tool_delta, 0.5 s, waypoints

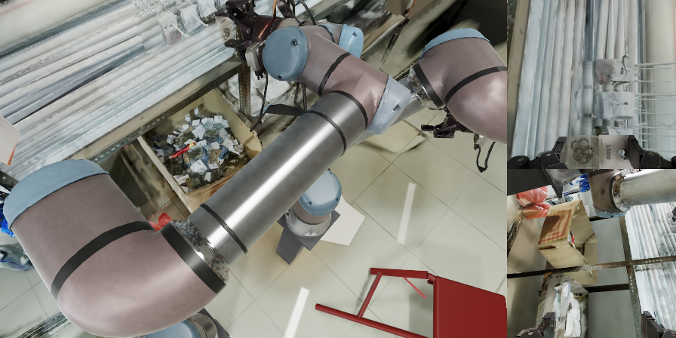R 573 764 606, -93 22 30, -16 -97 20, 87. L -66 432 603, -76 28 59, -21 -96 18, 67. Camera 1160, 0 88 47, 100 0 0

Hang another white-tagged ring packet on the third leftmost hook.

R500500500500500500501 L495506519500500500460
